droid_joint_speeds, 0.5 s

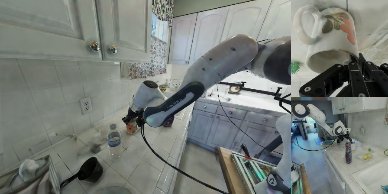R joints 15 29 -15 -107 -8 166 24, 764 15 91, 51 -12 -85, 21 98 -1, 9. Camera 433 445 471, 40 -85 -34, -90 -43 3

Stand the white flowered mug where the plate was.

[0.06, -0.12, -0.04, -0.06, -0.04, -0.06, 0.04, 1.00]
